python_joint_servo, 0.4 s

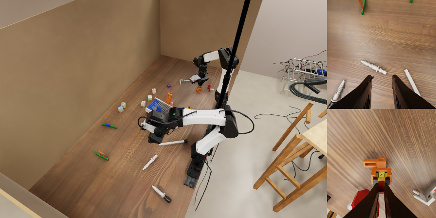R joints -35 91 55 -54 0 -90, 210 -400 68, -1 0 -100, 82 -58 0, 9. L joints 20 63 57 -55 5 10, 259 330 202, 50 8 -86, 16 -99 0, 28. Camera -65 832 1046, 31 -62 -72, -90 -44 0
right.servo_j([-0.619, 1.588, 0.966, -0.951, 0.008, -1.575])
right.gripper.move(0.009)
left.servo_j([0.354, 1.106, 1.002, -0.955, 0.089, 0.176])
left.gripper.move(0.028)

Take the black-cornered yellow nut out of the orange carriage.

right.servo_j([-0.619, 1.549, 1.042, -1.026, 0.009, -1.575])
right.gripper.move(0.000)
left.gripper.move(0.029)
